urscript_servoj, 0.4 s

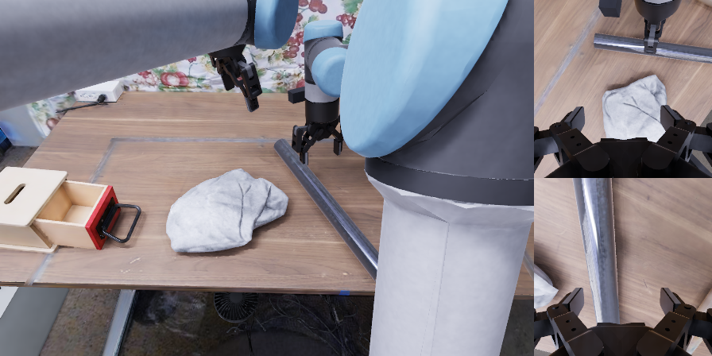R joints -177 -61 89 -107 -95 -22, 601 -108 91, -18 -9 -98, 42 -91 1, 85. L joints -207 -82 95 -113 -95 27, 572 78 277, 12 -16 -98, -82 -57 -1, 85. Camera 18 19 621, 69 1 -72, 1 -100 0
servoj([-3.0946, -1.0563, 1.5493, -1.8759, -1.6503, -0.3805]) # right
rq_move(1) # right
servoj([-3.6191, -1.4248, 1.6500, -1.9804, -1.6639, 0.4771]) # left
rq_move(0) # left

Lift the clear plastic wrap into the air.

servoj([-3.0437, -1.0282, 1.5099, -1.8548, -1.6468, -0.3655]) # right
